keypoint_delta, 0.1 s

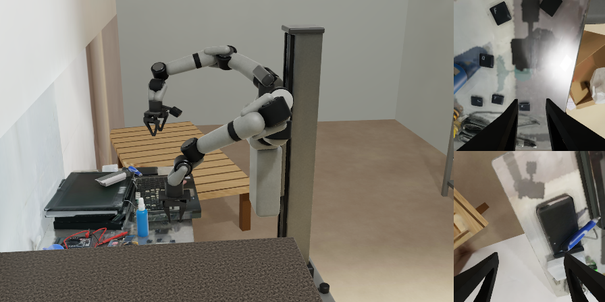R -293 678 2099, 0 100 0, -27 0 -96, 67. L -169 798 1535, -2 100 1, 99 1 13, 29. Base. Camera 855, 0 34 94, 100 0 0

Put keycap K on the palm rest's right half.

R500500500501500504498500496 L499508479505499501497500499 B500500500
